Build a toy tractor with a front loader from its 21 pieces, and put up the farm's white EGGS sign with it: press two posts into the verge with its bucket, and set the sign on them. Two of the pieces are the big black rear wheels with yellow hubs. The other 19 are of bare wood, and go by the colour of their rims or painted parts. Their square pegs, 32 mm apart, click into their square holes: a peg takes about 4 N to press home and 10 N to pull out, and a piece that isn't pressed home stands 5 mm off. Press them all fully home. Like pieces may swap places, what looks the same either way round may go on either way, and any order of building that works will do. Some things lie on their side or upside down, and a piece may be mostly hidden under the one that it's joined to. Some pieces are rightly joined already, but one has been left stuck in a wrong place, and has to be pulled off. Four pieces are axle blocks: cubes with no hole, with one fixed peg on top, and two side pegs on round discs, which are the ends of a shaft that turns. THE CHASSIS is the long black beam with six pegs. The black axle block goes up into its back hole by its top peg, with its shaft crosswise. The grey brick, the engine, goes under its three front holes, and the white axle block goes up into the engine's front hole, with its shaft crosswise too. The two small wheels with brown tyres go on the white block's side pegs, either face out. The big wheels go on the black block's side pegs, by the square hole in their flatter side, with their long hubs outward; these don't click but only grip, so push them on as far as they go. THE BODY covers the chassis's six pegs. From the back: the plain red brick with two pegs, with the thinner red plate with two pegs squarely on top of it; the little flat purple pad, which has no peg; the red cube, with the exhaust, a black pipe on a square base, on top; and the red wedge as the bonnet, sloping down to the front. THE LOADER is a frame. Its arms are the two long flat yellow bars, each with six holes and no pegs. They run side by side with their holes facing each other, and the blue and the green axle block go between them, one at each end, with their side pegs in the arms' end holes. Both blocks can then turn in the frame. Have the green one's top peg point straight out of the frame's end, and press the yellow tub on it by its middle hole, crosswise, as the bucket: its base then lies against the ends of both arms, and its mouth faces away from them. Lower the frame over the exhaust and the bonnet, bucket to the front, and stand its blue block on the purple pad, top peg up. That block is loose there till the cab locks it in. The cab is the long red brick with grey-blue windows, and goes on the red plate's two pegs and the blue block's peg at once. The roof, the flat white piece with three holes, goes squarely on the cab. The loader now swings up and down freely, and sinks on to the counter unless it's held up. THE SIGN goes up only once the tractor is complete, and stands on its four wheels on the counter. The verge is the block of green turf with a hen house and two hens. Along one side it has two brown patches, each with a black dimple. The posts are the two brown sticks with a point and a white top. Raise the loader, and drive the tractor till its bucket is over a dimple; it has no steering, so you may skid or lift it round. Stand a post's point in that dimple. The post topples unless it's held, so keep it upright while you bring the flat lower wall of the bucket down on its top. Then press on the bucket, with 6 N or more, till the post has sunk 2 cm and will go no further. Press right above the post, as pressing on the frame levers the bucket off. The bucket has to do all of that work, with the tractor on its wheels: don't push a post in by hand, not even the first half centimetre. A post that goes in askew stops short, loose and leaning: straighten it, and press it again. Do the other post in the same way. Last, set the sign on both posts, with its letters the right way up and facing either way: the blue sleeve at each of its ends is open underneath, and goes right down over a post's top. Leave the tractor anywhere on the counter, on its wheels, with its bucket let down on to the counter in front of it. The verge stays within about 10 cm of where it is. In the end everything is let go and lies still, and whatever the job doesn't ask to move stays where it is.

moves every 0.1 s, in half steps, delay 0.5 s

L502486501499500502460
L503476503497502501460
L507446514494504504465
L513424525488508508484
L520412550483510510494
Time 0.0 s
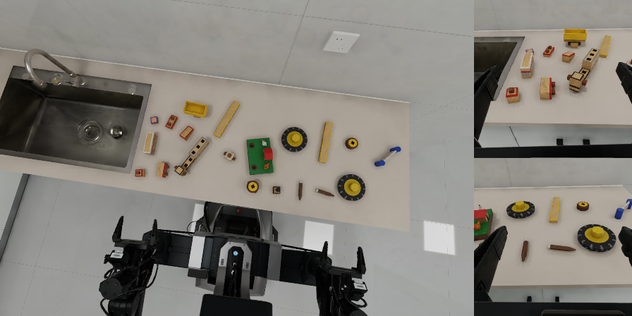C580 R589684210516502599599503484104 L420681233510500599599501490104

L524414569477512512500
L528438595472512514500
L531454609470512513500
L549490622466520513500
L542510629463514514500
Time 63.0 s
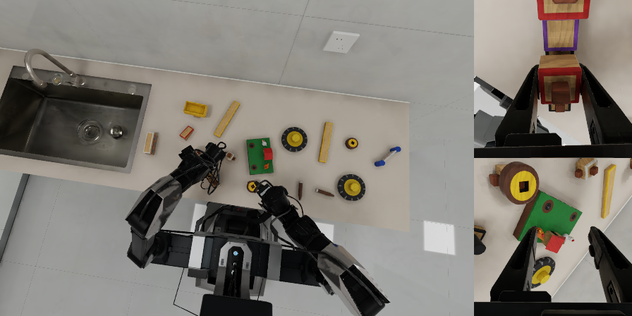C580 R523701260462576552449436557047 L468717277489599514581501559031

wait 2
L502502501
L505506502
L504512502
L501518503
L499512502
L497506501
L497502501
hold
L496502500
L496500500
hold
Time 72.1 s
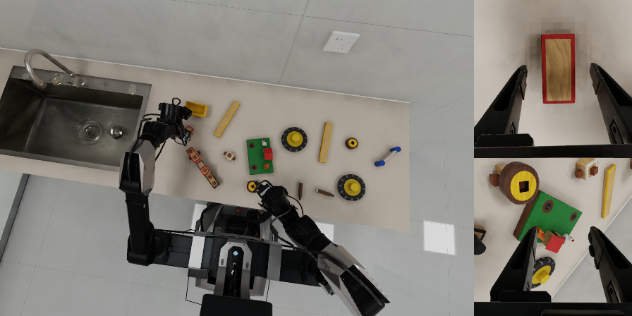C580 R523701260462576552449436557047 L444733324518595527583499445055

hold
L500500500500500500460
L500500500500500500460
L500500500500500500460
L500500500500500500470
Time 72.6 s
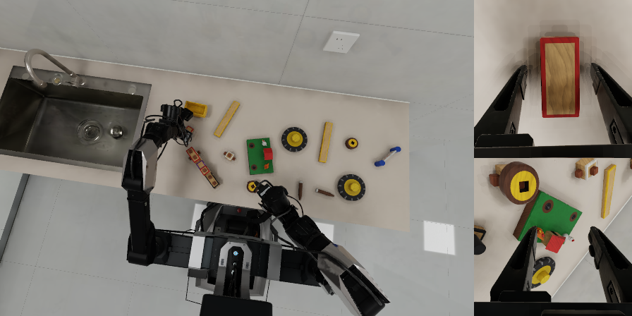C580 R523701260462576552449436557047 L444735324518595526583499445055

L500500500500500500470
L500500500500500500470
hold
hold
hold
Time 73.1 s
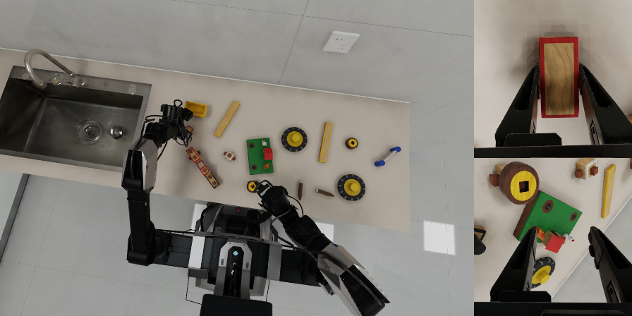C580 R523701260462576552449436557047 L444735324518595526583499445031

hold
L500488500
L500476500
L501446498499508502490
L502416501501514503490
L513394490503532503490
L521390477500550504490
L530402456498558504490
L538414447499562502490
L542428433497566503490
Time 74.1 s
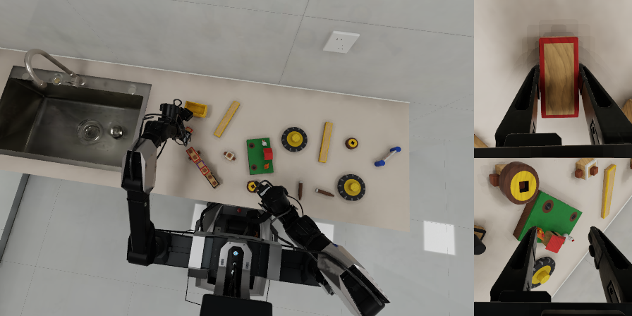C580 R523701260462576552449436557047 L444729322518596522581499441031

L543436431497566501490
L545446426496568498490
L547454422497568497490
L549466419498570495490
L548472414498570495490
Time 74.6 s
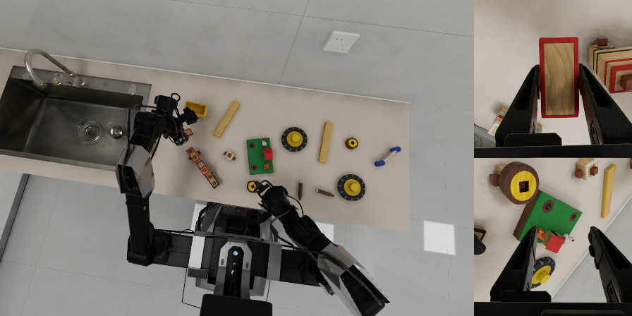C580 R523701260462576552449436557047 L450707311522597509541499409031

L547486412494572493490
L547496413495572491490
L541520420494570489490
L540536424495568487490
L527550444496554489490
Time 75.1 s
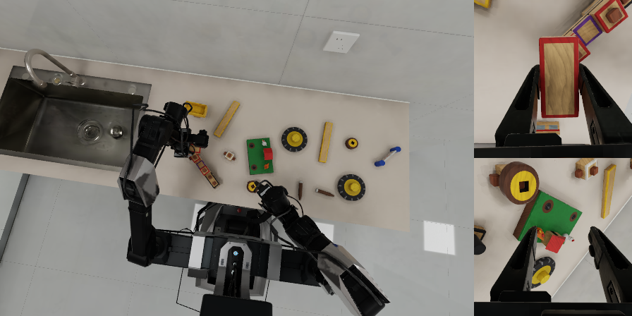C580 R523701260462576552449436557047 L461698293525597492479497402031

L517554462495540491490
L506542481495524496490
L501534492496514498490
L502520496498506499490
L501508498
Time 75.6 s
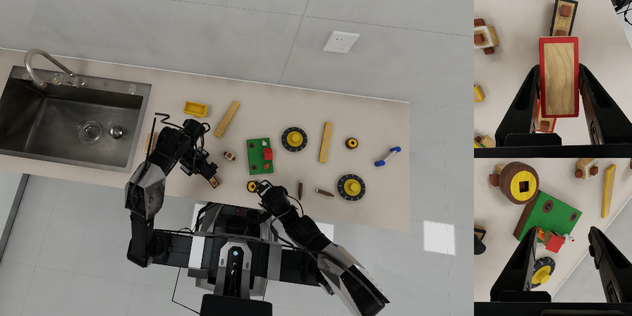C580 R523701260462576552449436557047 L471704275524594474427499431031

hold
hold
hold
L509504489
L519510478501500498490
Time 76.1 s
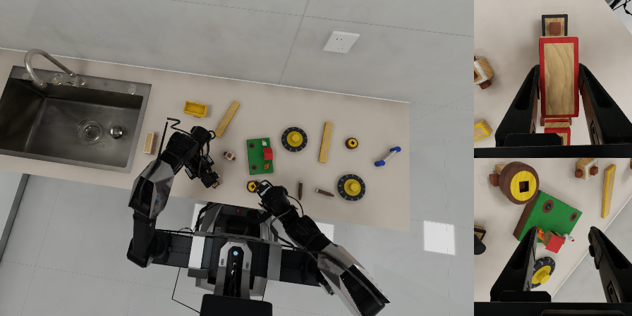C580 R523701260462576552449436557047 L472711273522592469420500440031

L522512470
L522510470
L512514483
L503514493
L499508497
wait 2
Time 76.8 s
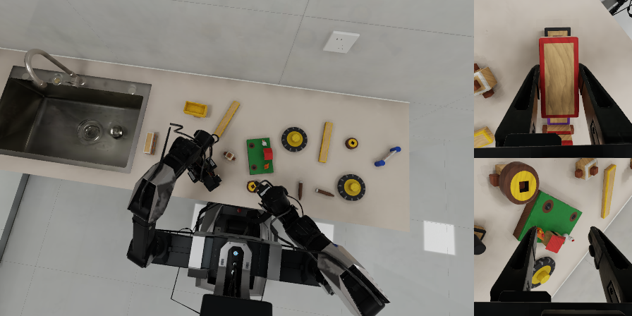C580 R523701260462576552449436557047 L475713269523592470420501441031

hold
hold
L499500502
L499498502
L498504504
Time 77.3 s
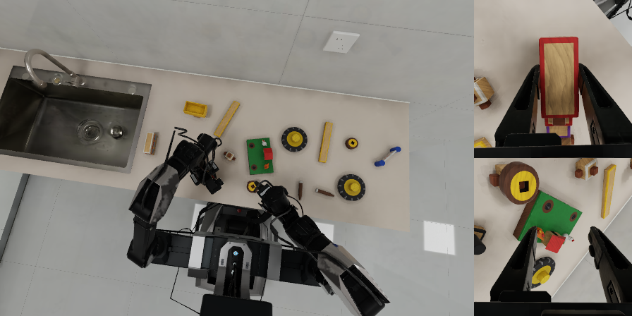C580 R523701260462576552449436557047 L476715268523592469419500441031

L498512504
L498516504
L497520501
L498522499
L498522499
L498514499
L497508501
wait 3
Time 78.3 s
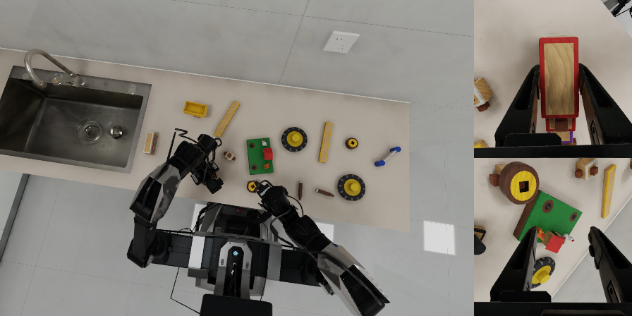C580 R523701260462576552449436557047 L476718268524592470419501441031

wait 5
L498498499
hold
L500502500
L500506500
L500508500
L500508500
L500510500
L500512500
L500512500
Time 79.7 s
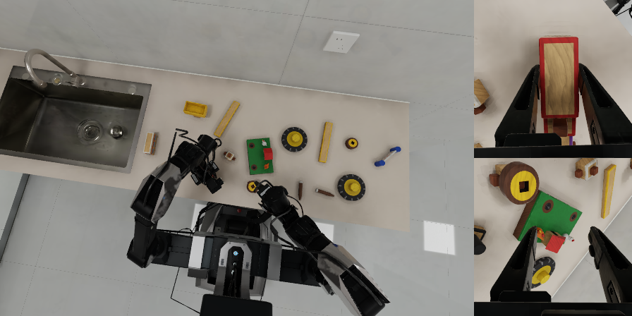C580 R523701260462576552449436557047 L476720268523592470419501441031

L500512500
L500512500
L500512500
L500512500
L500512500
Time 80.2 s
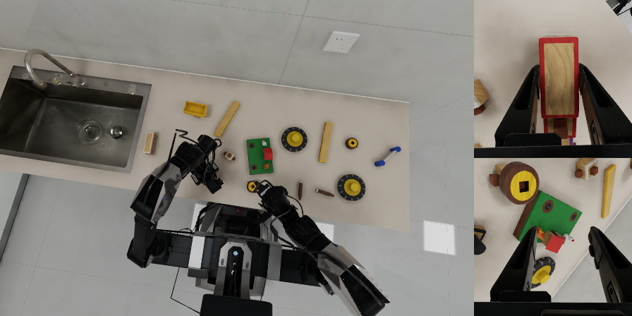C580 R523701260462576552449436557047 L475720268524592470419501441031

L500512500
L500512500
L500512500
L500512500
L500512500
L500512500
L500512500
L499510497
L500510496
L499510493
L499510493
L500508491
L498510488
L498510490
L497510492
L498510495
